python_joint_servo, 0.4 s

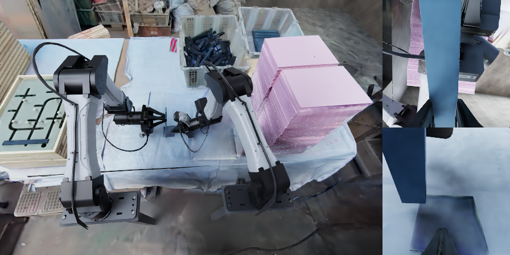R joints 16 162 74 25 -60 -59, 351 24 14, -3 89 -45, 100 2 -3, 0. L joints 0 152 75 -29 86 -84, 345 65 135, -1 -100 -7, 99 0 -17, 21. Camera -74 0 768, 50 -7 -86, -7 -100 4
right.servo_j([0.287, 2.835, 1.290, 0.431, -1.041, -1.021])
right.gripper.move(0.000)
left.servo_j([0.005, 2.655, 1.312, -0.508, 1.501, -1.464])
left.gripper.move(0.021)

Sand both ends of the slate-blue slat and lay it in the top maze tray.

right.servo_j([0.279, 2.869, 1.315, 0.421, -0.986, -1.032])
left.servo_j([0.025, 2.583, 1.388, -0.792, 1.470, -1.167])
left.gripper.move(0.000)
